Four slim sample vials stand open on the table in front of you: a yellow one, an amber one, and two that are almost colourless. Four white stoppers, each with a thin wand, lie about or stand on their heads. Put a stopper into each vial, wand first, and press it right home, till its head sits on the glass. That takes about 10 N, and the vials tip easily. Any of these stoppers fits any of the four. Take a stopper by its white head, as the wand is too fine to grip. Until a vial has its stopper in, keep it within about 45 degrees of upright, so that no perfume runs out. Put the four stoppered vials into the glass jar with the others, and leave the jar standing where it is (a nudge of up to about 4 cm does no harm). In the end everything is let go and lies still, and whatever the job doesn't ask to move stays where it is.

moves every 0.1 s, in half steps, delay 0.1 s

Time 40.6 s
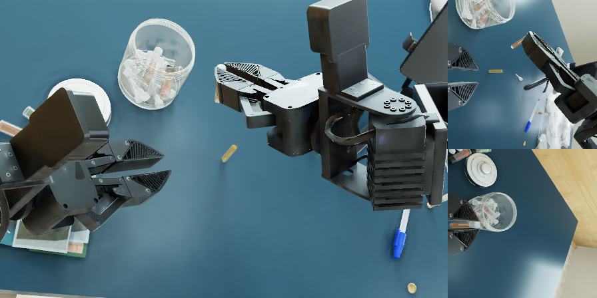C559 R545640347462574556581498558009e646587277 L535649315579547539545500411016e432585229

R423484578480482487492
R443530553484488488492
R458550543491492491492
R477564522495496497492
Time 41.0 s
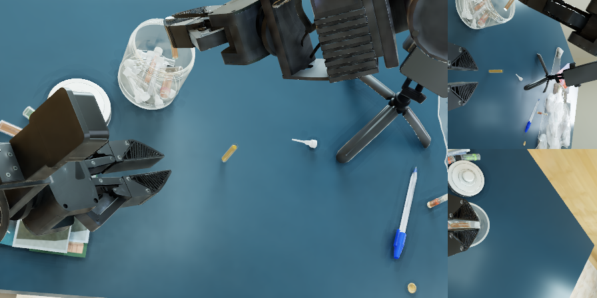C559 R533645359462583542574500567009e626578290 L535649315579547539545500411016e432585229

R488560514
R495546505
R494530499
R494508503
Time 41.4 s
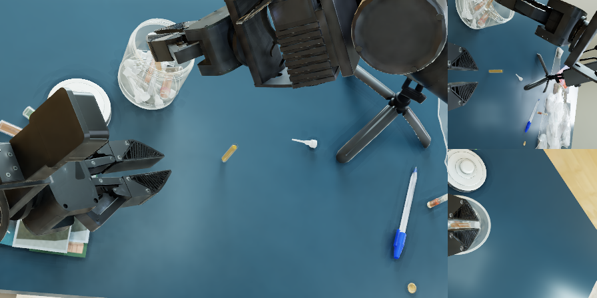C559 R532655360463583542574500567009e621580290 L535649315579547539545500411016e432585229

R494500503
R496496503
R494492503
R494492503
